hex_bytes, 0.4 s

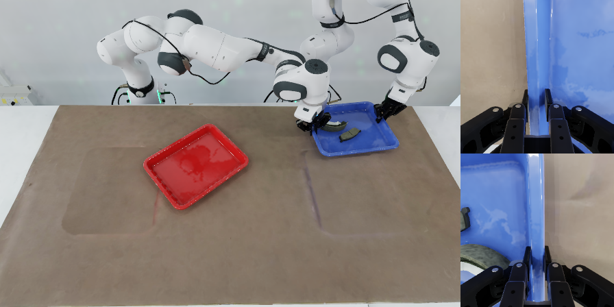R 361 860 736, 25 97 4, -96 25 -13, 18. L 667 859 810, -1 100 0, -99 -1 -14, 22. Camera 897, 2 81 58, 100 -2 0

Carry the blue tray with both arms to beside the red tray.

7FF804800800800800FF47FF7F8802800800800FF0
